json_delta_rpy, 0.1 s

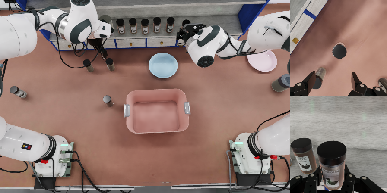R 639 -206 190, 89 10 -45, 12 -99 0, 43. L 487 270 190, 0 2 -100, -78 -63 -2, 72. Camera -88 27 1045, 35 0 -94, -1 -100 -1

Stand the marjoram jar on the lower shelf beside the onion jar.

{"right": {"position": {"x": 8.4, "y": 1.3, "z": -2.1}, "rotation": {"roll": 0.1, "pitch": 0.2, "yaw": 0.0}, "grip": 0.04}, "left": {"position": {"x": 0.7, "y": 9.6, "z": -4.4}, "rotation": {"roll": -0.3, "pitch": 0.0, "yaw": -3.7}, "grip": 0.80}}
